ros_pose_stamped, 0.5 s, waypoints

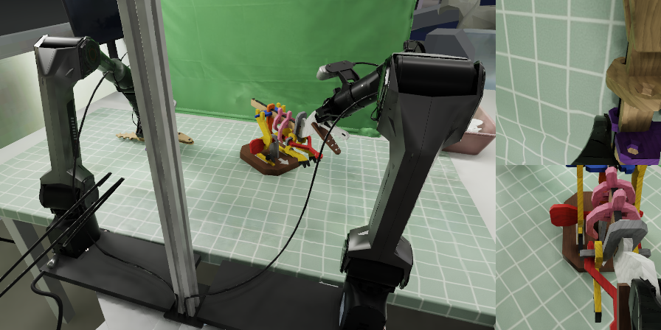R 358 -167 214, 45 60 -66, 81 -59 0, 8. L 435 368 58, 44 5 -90, -89 -5 -44, 43. Camera -390 -207 531, 81 25 -54, 29 -96 0
right_pose: {position: {x: 0.3578, y: -0.1672, z: 0.2138}, orientation: {x: -0.813, y: -0.412, z: -0.368, w: 0.185}}
right_gripper: {position: 0.0080}
left_pose: {position: {x: 0.4347, y: 0.3680, z: 0.0579}, orientation: {x: -0.708, y: 0.668, z: -0.149, w: 0.174}}
left_gripper: {position: 0.0429}

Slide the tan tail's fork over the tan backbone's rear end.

right_gripper: {position: 0.0046}
left_pose: {position: {x: 0.4411, y: 0.3675, z: 0.0377}, orientation: {x: -0.708, y: 0.667, z: -0.155, w: 0.175}}
left_gripper: {position: 0.0442}
